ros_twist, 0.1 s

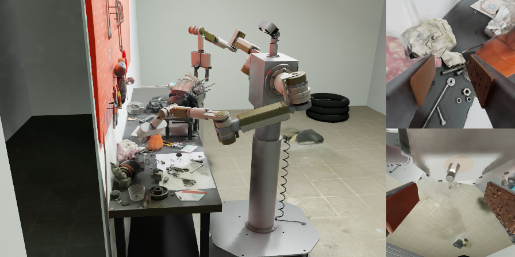R 308 -480 360, -2 -2 -100, 66 -75 0, 84. L 681 -109 103, 36 -63 -68, -86 -50 1, 40. Camera 609 1837 867, -10 -93 -34, -99 11 0

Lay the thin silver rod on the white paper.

right_twist: {linear: {x: 0.000, y: 0.000, z: 0.000}, angular: {x: 0.00, y: 0.00, z: 0.00}}
right_gripper: {position: 0.084}
left_twist: {linear: {x: 0.025, y: 0.000, z: -0.251}, angular: {x: 0.17, y: 0.08, z: 0.00}}
left_gripper: {position: 0.040}
